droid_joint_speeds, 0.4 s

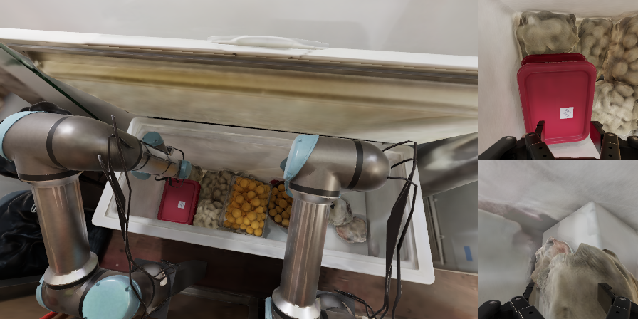R joints 88 -24 106 -136 -135 27, 409 -364 371, -44 -70 -57, 1 63 -78, 77. L joints 89 -39 116 -151 -90 -179, 441 420 400, -28 0 -96, -3 -100 1, 60. Camera 182 -47 1456, 36 12 -92, 15 -99 -7

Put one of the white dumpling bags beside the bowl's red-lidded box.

[0.11, 0.08, -0.09, 0.04, -0.05, 0.12, 0.11, 0.00, 0.00, 0.00, 0.00, 0.00, 0.00, 0.31]
